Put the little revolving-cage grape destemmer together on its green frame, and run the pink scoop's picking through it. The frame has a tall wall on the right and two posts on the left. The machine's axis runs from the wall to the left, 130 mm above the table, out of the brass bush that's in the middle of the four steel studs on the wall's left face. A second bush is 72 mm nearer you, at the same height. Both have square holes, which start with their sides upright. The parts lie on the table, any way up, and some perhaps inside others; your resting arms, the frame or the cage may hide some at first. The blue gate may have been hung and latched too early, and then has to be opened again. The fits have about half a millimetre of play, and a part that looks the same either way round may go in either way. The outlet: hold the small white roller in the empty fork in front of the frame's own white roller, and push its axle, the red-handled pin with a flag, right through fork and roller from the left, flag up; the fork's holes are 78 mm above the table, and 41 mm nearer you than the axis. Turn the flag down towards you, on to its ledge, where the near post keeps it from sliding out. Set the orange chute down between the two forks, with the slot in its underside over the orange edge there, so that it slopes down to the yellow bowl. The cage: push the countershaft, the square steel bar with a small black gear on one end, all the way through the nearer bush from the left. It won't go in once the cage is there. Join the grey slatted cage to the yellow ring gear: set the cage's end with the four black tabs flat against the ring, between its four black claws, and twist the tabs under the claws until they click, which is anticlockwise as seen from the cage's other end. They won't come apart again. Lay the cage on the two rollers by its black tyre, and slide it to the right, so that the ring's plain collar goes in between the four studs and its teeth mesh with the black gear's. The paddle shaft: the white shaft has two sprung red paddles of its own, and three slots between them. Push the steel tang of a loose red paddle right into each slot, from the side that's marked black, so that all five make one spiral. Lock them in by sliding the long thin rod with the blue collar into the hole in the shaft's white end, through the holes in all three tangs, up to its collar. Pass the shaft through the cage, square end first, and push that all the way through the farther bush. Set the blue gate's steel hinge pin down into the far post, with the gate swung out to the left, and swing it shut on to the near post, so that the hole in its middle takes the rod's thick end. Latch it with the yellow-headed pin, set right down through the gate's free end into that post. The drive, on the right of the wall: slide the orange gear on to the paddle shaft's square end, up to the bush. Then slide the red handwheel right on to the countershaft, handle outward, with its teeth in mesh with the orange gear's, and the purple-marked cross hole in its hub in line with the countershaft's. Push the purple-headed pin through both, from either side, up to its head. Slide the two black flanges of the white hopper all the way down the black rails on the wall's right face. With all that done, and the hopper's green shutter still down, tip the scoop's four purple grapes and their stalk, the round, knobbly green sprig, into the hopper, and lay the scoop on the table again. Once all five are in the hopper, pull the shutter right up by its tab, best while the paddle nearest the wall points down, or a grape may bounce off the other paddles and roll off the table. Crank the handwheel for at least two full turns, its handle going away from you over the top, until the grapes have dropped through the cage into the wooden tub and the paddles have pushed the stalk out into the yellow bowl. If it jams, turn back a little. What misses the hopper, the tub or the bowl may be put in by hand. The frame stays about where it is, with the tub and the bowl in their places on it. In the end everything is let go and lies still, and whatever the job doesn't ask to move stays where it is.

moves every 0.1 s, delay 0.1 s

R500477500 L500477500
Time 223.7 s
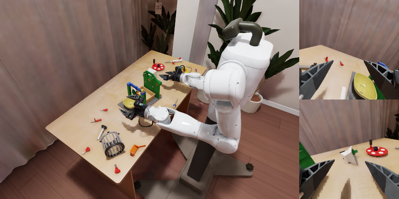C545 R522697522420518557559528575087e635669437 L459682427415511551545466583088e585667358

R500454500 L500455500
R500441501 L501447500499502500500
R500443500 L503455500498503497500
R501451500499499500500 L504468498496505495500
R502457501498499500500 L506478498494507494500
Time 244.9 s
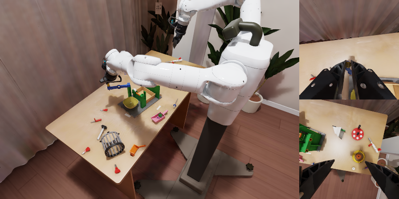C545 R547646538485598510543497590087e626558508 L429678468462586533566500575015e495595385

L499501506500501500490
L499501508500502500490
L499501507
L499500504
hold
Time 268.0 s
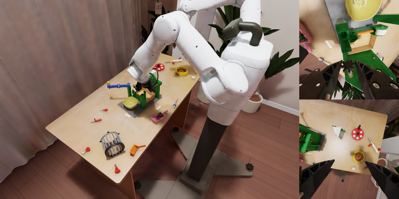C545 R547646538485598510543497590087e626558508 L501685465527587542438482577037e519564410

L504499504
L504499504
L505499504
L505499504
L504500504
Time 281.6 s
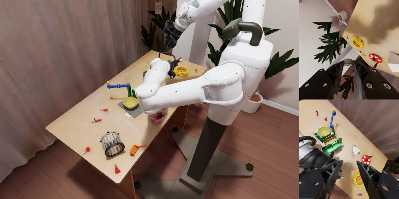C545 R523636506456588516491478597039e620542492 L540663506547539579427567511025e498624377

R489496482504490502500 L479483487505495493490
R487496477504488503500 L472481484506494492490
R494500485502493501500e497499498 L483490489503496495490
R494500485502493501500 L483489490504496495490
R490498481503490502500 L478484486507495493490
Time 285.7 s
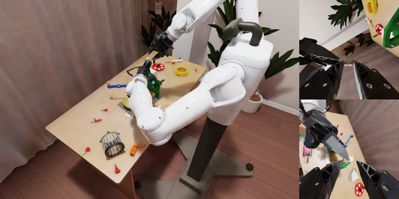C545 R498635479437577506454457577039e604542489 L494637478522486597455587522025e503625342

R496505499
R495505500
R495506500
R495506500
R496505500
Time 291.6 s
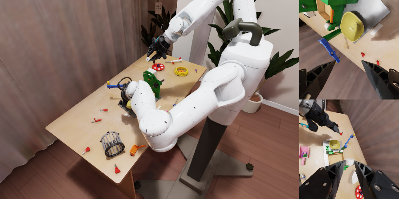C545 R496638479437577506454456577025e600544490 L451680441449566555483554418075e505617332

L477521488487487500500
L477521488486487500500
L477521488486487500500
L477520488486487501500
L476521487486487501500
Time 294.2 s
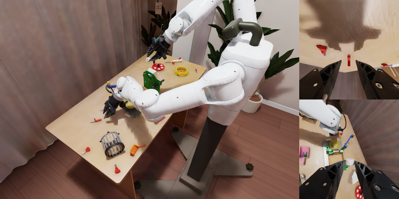C545 R496638479437577506454456577025e600544490 L424706424439577481531501405036e499629372

L495508497500500499492
L495508498
L494510498
L494511497
L496508497
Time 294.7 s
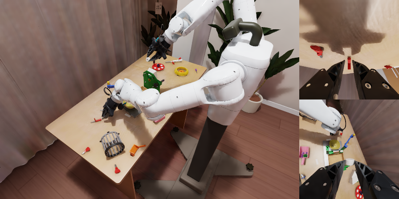C545 R496638479437577506454457577025e600544490 L421710423439577481531501405023e500630374

L497507498
L497507499
L496507497
L496507497
L497507498
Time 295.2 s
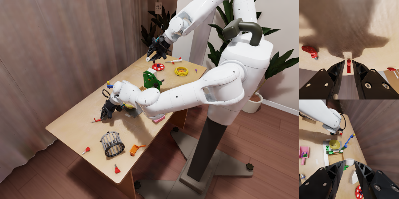C545 R496638479437577506454457577025e600544490 L418712423439577481531501405023e501631376

L498506498
L500504499
L501502499
hold
hold
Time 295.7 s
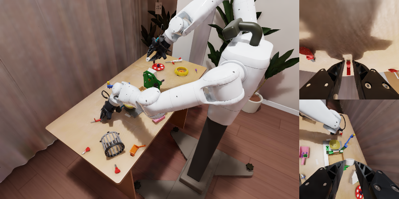C545 R496638479437577506454457577025e600544490 L418714422439577481531501405023e501632377

L501501500500500500477
L500501500500500500477
L500500500500500500490
L500500500500500500490
L500500500500500500490
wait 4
R499515497499499496490 L501492500
R497529493498497492490 L502485501500502500490
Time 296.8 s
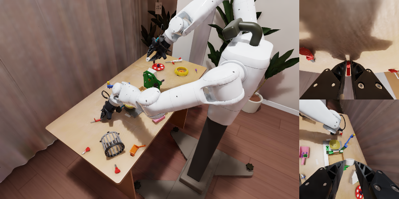C545 R496639478437578505453457577025e599544490 L418714422440577481531501405010e501632377

R497537491498496491490 L500479502500503501490
R498523496499498494490 L499485501
R498523495499497494490e484513505 L502492503501506500490
R496529493498496493490e479518505 L506496503501511500490
R497537490497496491490 L507496503500512501490
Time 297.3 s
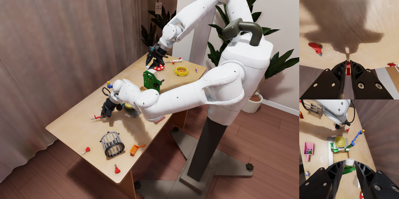C545 R494653475448585499444466576025e589550490 L419708423438577486523501403010e499629371

R498523494499498494490 L505499502500507500490
R498523495499498494490 L505499503500508500490
R497530493498497492490 L507498503500511500490
R498537492498496491490 L509498502500513500490
R498524495499497495490e485518503 L505498501500508500490
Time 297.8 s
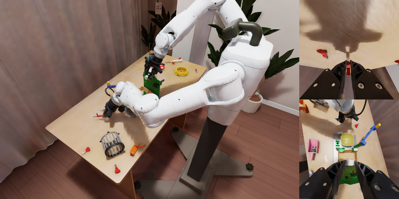C545 R493670470461592492435479573025e577559489 L423707425436577500502501400010e499627361

R498523495499498495490e486520503 L505499501500507500490
R497529492498497493490 L507498504501511501490
R497536490498496491490 L508497503501513501490
R498524495499497494490 L506499501500508500490
R492517491499498496490 L507498502500510500490
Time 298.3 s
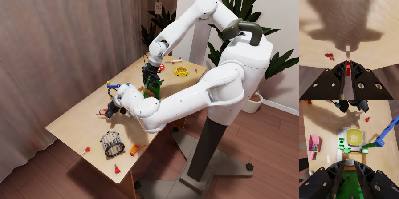C545 R492682467471595488430488570025e568569488 L426706426436577510487502401010e499625354

R485518484499498496490 L511496506500517500490
R486518483500499497490 L512495504500519501490
R490515487 L512495505501519501490
R495507494e496511500 L513496504501519501490
R498502498e500506503 L512495504501519501490
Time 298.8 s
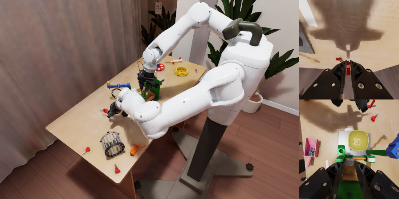C545 R487690461476596487428491569025e561577483 L433705430442576530457503410010e500621346

L512496504500519500490
L511495504500518501490
L511495504501518501490
L512495505501519500490
L511495504500519501490
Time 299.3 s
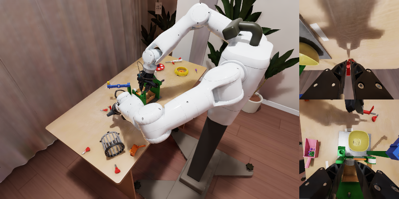C545 R487690461476596487428492569025e561578484 L441704434459575552425504434010e501617339

L509495503500518501490
L510496503500518501490
L509495503500518501490e501499498
L509495503501518501490e500500500
L508495504501518501490
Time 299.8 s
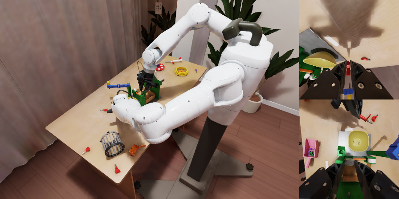C545 R487690461476596487428491569025e561578484 L449702437479574564406504465010e501615338

L509496503500518501490
L510495506501518501490
L510495506501519501490
L510496505501519501490
L509495505501518501490
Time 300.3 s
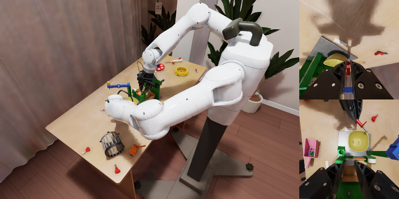C545 R487690461476596487428491569025e561578484 L455700439500573568400503497010e499614341

L509496505500518501490
L509495506500519501490
L509495506501519501490
L509496506501518502490
L510496506500518502490
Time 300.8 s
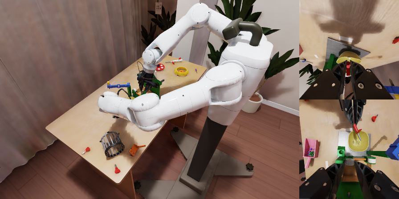C545 R487690461476596487428491569025e561578484 L462699441524573565405502532010e496614350

L511496506501519501490
L509495506501519501490
L508497505500517501490
L507496506500515501490
L505497504500511501490
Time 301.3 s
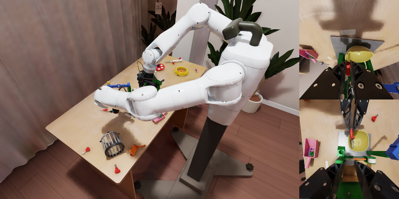C545 R487690461476596487428491569025e561578484 L470697443545572552424501565010e495616362

L503498505501506501490
L503499505
L504499505500502500490
L505499505
L505499505500502500490
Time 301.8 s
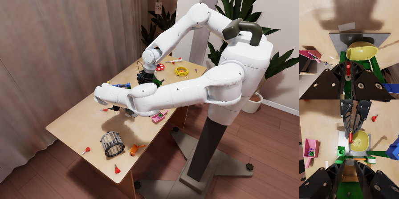C545 R487690461476596487428491569025e561578484 L472697446548572550428500570010e495616367

L502499503
L501498502
L499498501
L499498501
L498499500
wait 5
R500501500
R500502500
R500504500
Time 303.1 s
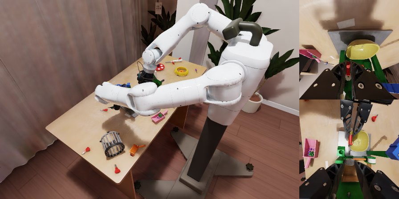C545 R487690461476596487428491569025e561578484 L473696446549572549429500570010e495616368

R500506500
R500508500
R500506500
R500506500
R500507500
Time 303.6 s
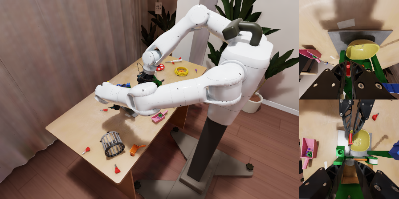C545 R486693461476596487428492569025e560580484 L473696446549572549429500570010e495616368

R501508499
R501508499
R500508499
R500507500
R500504500
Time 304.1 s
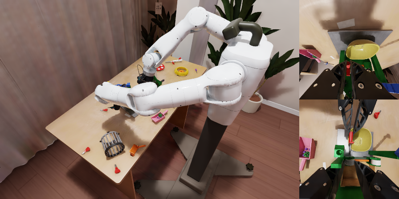C545 R486696461476596487428492569025e560582484 L473696446549572549429500570011e495616368

hold
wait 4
L501501501501499501490
L502501502502498501490
L503501500
L502501499
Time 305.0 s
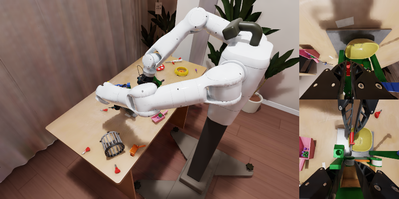C545 R486697461476596487428491569025e559583484 L473696447547572551428498569011e495616366

L503501501
L504501502
L505501503
L504501503
L504501503
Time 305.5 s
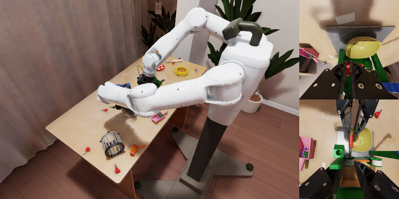C545 R486697461476596487428491569025e559583484 L475696448547572551428498569011e495616366

L504501504
L503501502
L502501501
L500500500
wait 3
R500500499500500500514
R500500499500500500505
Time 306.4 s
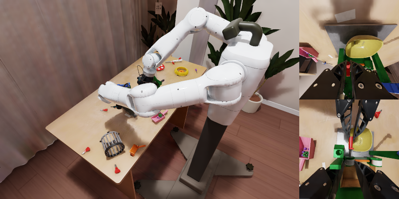C545 R486697461476596487428491569025e559583484 L475697449547572551428498569011e495616366

hold
hold
hold
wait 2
R501493500
R502487501
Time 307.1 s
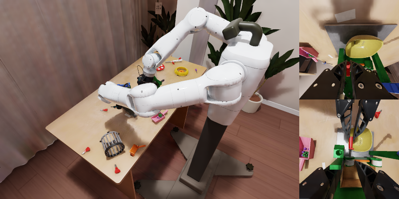C545 R487696461476596487428491569030e560581484 L475697449547572551428498569011e495616366

R503477504
R505472506
R507465508
R510461509
R505475507e514486510
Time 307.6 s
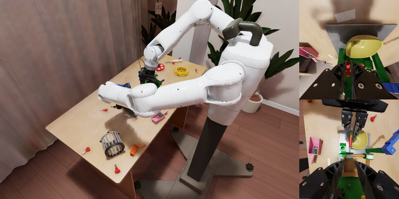C545 R490684463476596487428492569030e564574486 L475697449547572551428498569011e495616366

R501491503e506498507
hold
hold
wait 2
L502500501
L503501503
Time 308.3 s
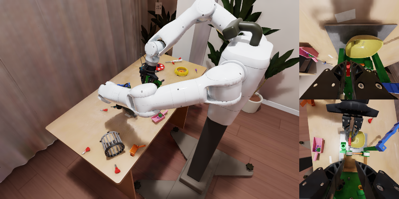C545 R490679464476596487428491569030e567571488 L476697449547572551428498569011e495616366

L504501503500499500490
L504501503
L503501502
L501501501
L502501502
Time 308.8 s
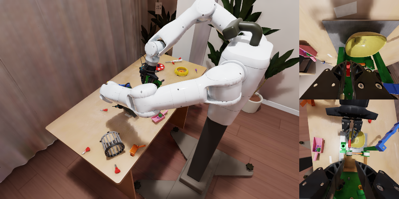C545 R490679464476596487428491569030e567571488 L477697451547572552427498569010e495616365

L503501503
L504501504
L505500505
L505500505
L505500505
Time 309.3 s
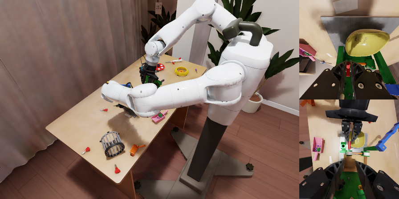C545 R490679464476596487428491569030e567571488 L478697452547572551427499568010e495616366

L500500500
hold
hold
hold
hold
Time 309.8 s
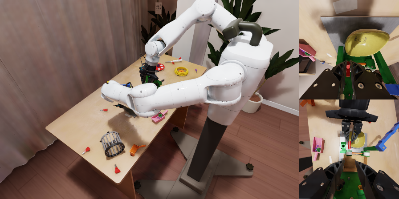C545 R490679464476596487428491569030e567571488 L478697452547572551427498568010e495616366

L503500503
L505500505
L505500505
L500500500
hold
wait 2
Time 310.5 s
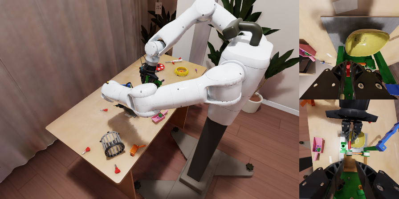C545 R490679464476596487428491569030e567571488 L478697452547572551427498568010e495615366

hold
L500499500498499500490
L500499500497499501490
L500498500497500502490
L499498499497500502490
L499498499
